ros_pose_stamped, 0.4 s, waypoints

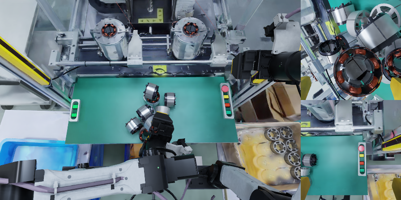R 281 -278 534, 50 0 -87, -2 -100 -1, 94. L 159 -13 351, 77 1 -63, -60 31 -74, 94. Camera 45 -3 944, 34 1 -94, -1 -100 -1
right_pose: {position: {x: 0.2810, y: -0.2777, z: 0.5343}, orientation: {x: -0.966, y: 0.010, z: -0.258, w: 0.004}}
right_gripper: {position: 0.0940}
left_pose: {position: {x: 0.1591, y: -0.0125, z: 0.3510}, orientation: {x: -0.533, y: 0.729, z: -0.250, w: 0.348}}
left_gripper: {position: 0.0940}

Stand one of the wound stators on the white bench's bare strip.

left_pose: {position: {x: 0.1749, y: -0.0104, z: 0.3250}, orientation: {x: -0.523, y: 0.737, z: -0.235, w: 0.359}}
